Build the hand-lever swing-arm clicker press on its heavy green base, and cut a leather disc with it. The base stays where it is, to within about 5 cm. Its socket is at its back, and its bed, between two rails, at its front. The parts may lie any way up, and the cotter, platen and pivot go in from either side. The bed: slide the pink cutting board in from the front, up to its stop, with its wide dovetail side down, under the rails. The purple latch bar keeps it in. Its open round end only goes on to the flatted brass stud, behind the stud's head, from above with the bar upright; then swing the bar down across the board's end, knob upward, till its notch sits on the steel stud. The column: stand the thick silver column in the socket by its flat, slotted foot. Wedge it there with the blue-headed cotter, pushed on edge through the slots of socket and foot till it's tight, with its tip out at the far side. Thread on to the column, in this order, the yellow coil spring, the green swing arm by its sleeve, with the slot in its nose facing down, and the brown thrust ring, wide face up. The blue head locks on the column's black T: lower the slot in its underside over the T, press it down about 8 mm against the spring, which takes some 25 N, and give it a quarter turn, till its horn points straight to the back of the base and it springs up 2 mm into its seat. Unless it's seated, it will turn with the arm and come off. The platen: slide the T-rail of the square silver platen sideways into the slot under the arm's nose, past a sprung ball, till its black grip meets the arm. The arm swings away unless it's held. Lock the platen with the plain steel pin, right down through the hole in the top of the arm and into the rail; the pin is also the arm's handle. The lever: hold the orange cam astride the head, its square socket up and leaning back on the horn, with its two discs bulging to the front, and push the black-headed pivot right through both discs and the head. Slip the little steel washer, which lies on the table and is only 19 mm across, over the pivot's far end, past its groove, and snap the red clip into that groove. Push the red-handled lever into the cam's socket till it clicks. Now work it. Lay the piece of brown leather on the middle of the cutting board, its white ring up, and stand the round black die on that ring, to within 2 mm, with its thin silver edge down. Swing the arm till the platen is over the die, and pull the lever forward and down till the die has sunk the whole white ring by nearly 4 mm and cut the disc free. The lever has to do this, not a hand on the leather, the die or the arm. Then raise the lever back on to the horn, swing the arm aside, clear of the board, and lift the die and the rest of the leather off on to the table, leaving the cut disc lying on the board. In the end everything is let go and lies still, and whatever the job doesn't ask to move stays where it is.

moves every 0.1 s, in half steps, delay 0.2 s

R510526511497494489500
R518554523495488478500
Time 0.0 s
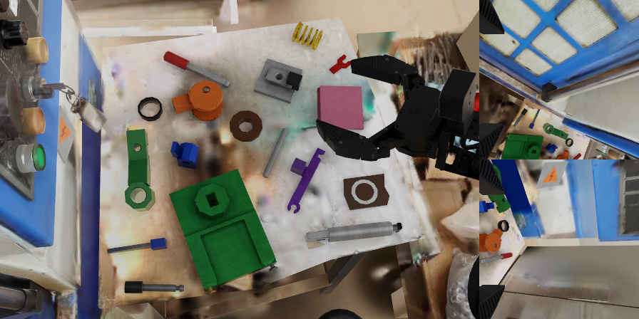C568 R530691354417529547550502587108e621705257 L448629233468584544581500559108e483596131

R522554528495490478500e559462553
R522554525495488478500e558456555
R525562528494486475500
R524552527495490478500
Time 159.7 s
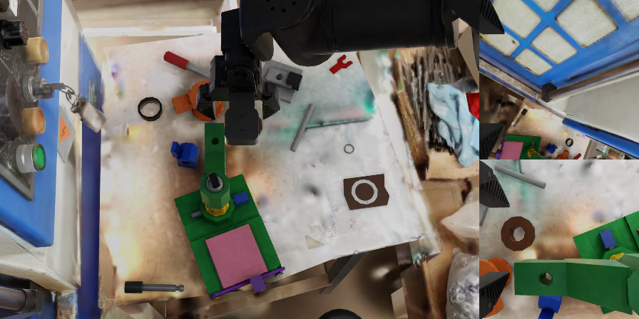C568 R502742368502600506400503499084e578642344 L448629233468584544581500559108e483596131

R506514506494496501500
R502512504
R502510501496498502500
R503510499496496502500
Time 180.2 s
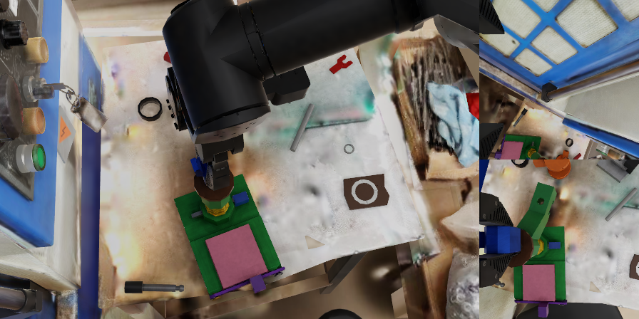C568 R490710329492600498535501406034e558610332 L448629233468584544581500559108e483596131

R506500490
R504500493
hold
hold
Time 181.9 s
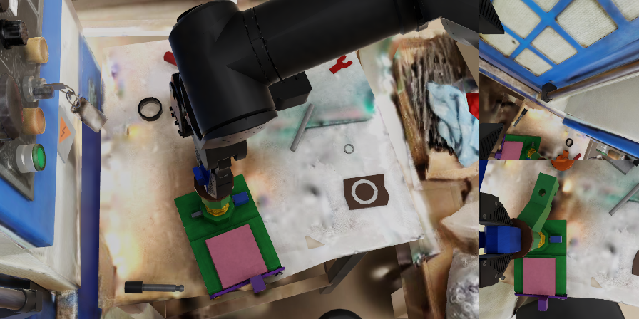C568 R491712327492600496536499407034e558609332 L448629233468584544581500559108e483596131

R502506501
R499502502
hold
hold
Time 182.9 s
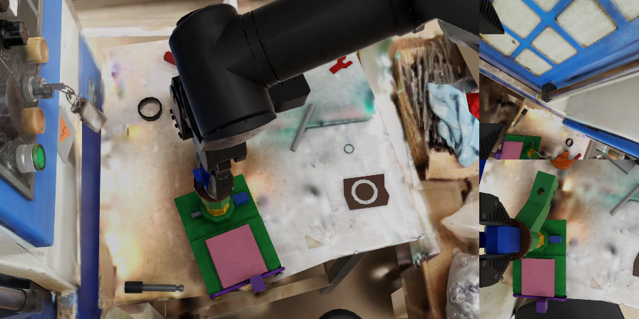C568 R491714327492600496537499407034e558610333 L448629233468584544581500559108e483596131

R515520498
R515518498
R515518498
R515520498
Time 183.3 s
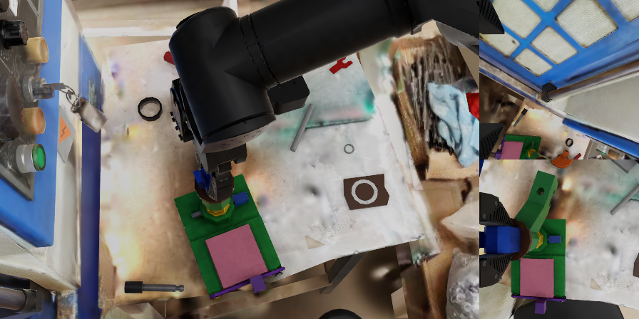C568 R491715327493600496537499407034e557611333 L448629233468584544581500559108e483596131

R515520498
R515518498
R515516498
R514516500499514494490
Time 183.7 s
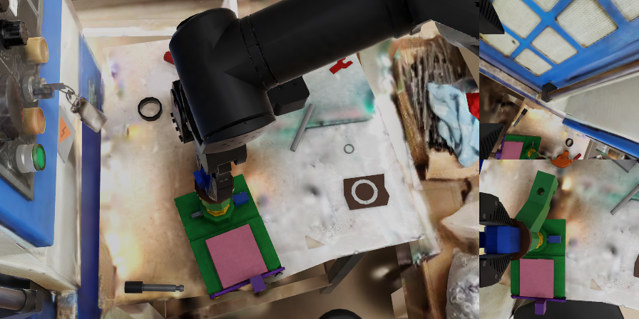C568 R491716327493600496537499407034e557611333 L448629233468584544581500559108e483596131

R514516500499528494490
R516516501499532494490
R516516501499534494490
R517516499499534494490
R519516500499532494490
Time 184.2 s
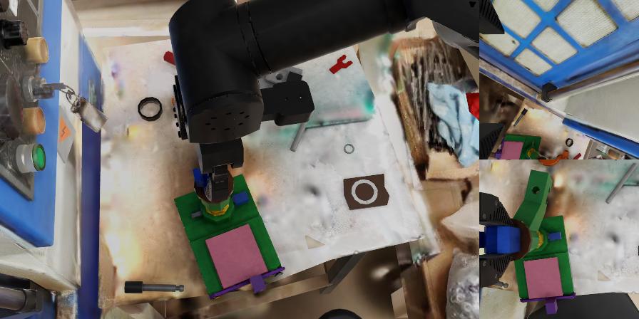C568 R491716327492600498516499401034e557611333 L448629233468584544581500559108e483596131

R519516500499532494490
R519516500500532493490
R519516500500532493490
R519516500499532494490
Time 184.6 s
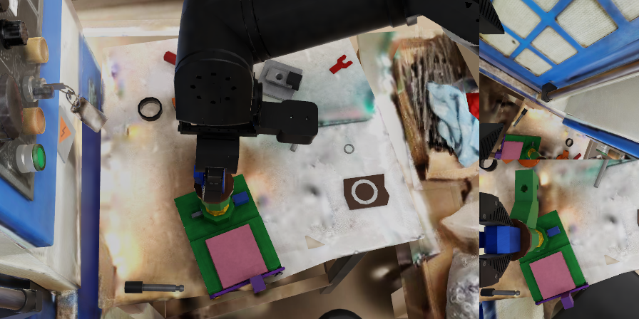C568 R491716327492600500491499400034e557610332 L448629233468584544581500559108e483596131

R521516501499532494490
R520516498499532494490
R520516498500532493490
R520516498500532493490
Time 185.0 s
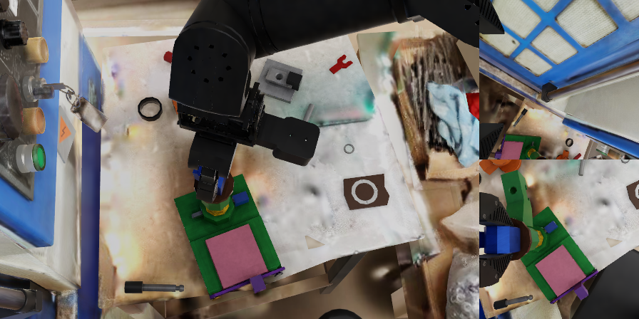C568 R491716327492600502467499405034e558607331 L448629233468584544581500559108e483596131

R522516499499530494490
R522516499499530494490e516504508
R523516498500532493490
R521516497499532494490
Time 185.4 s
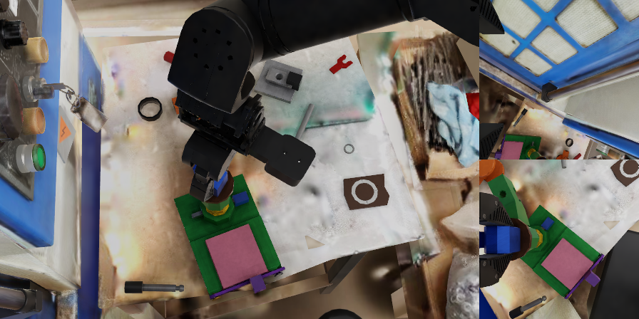C568 R491716327493600503446499416034e560605331 L448629233468584544581500559108e483596131

R521516497500530496490
R521516497500532493490
R521516497500532493490
R521516497499530494490e515504507
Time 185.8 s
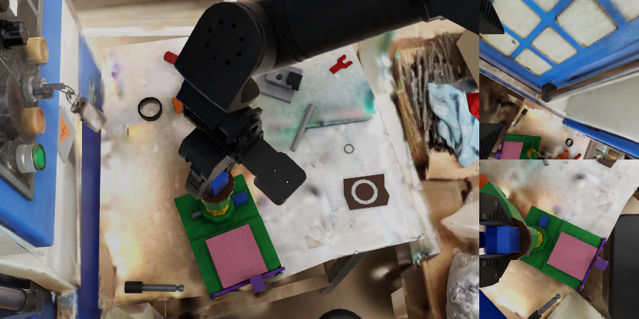C568 R491716327495600505427499432034e563604331 L448629233468584544581500559108e483596131

R524516496499530494490e516508508
R522516495499530494490
R519516493500530493490
R520516494499532494490
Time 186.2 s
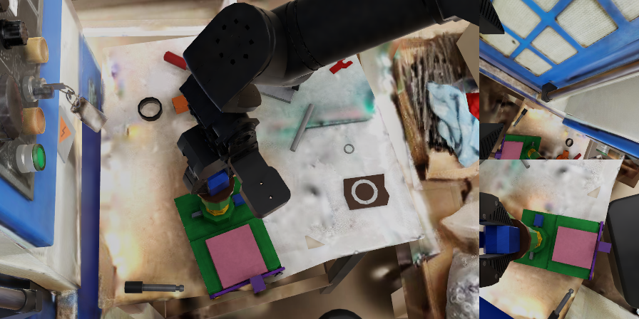C568 R492716328496600506413499451034e566604331 L448629233468584544581500559108e483596131

R520516494499518494490
R520516494499504494490
R520516494499500494490
R520516494499500494490
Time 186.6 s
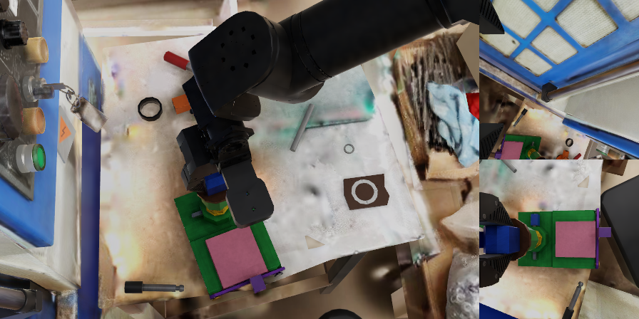C568 R492716328497600507407499463034e566603331 L448629233468584544581500559108e483596131

R519516496497500493490
R518516495497500493490
R518516495499500494490
R519516496
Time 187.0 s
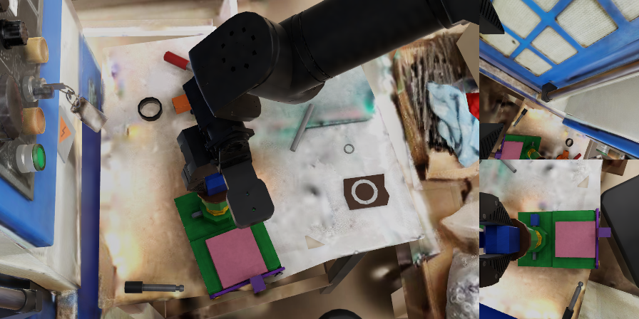C568 R492716328497600506407500464034e566603330 L448629233468584544581500559108e483596131

R519516496499498494490
R518516495499498494490
R518516495499500494490
R519516496497500493490
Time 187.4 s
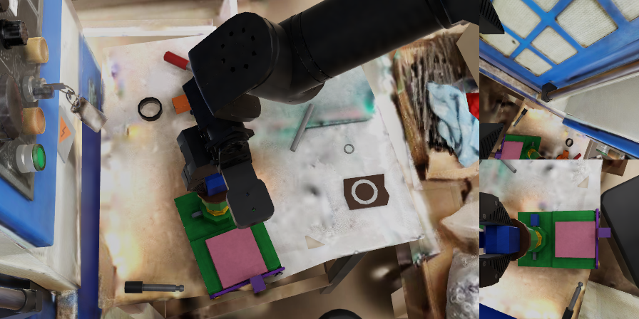C568 R492716328497600507407500463034e566603330 L448629233468584544581500559108e483596131

R519516496497500493490
R519516496
R514510497499500497490
R509506496
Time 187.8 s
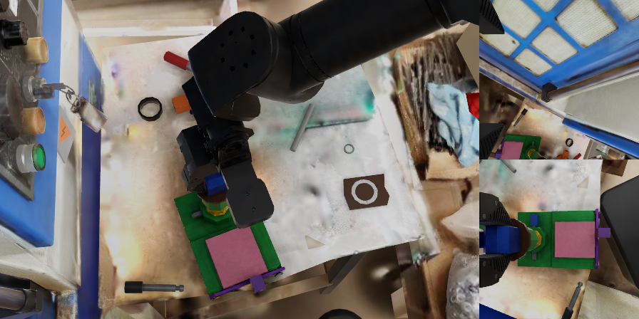C568 R492716328497600506407500463034e566603330 L448629233468584544581500559108e483596131

R506500499
R500498500500500500490
R501500498500498500517
R504502498500498500517
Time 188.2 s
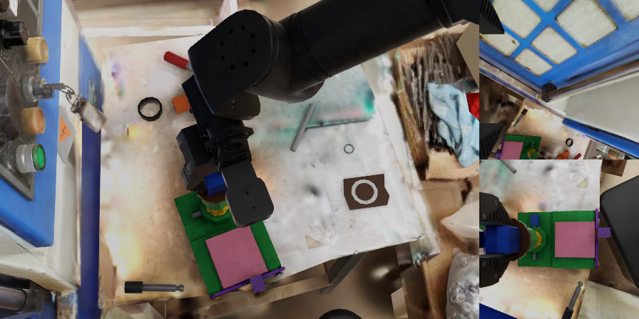C568 R492715328497600506407500464034e566602330 L448629233468584544581500559108e483596131

R503504499500500500514
R501502498500500500506
hold
hold
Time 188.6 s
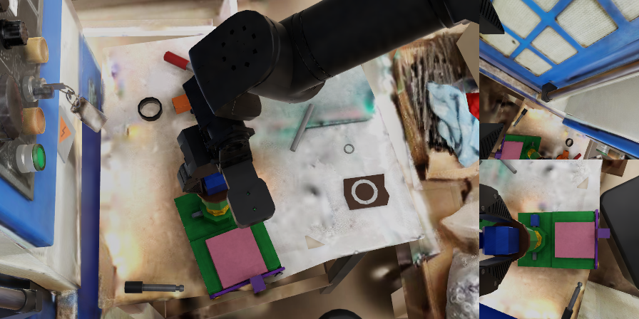C568 R492715328497600507407500463048e567602330 L448629233468584544581500559108e483596131

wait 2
R500498500
R500496500
R501476498
R502456497
R499444497
R496442495
R493462496e516498501
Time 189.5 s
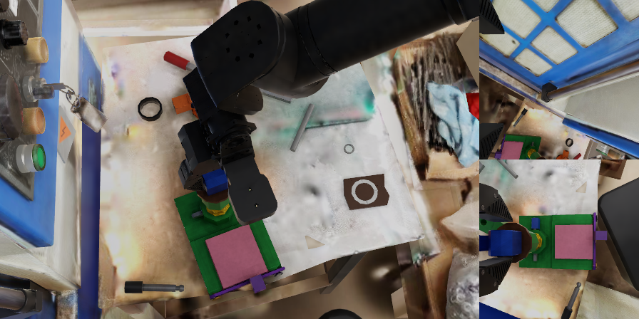C568 R493709327498600506407501464049e569600329 L448629233468584544581500559108e483596131

R492484497e508506505
R494496499
R495496497
R495496497
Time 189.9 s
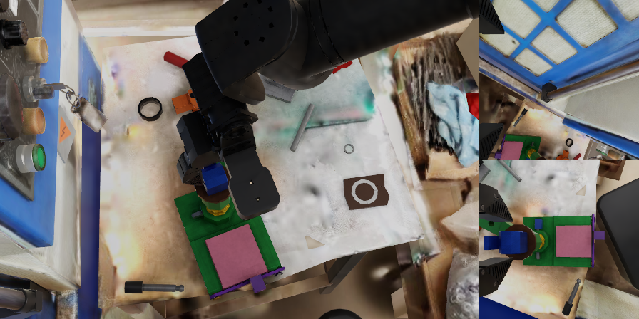C568 R493705327498600506407500463049e572600329 L448629233468584544581500559108e483596131

R495496497
R497496498
R497496498
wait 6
R527496510495492504500
R555494518492484509500
R570496525490486512500
R549498516493492507500
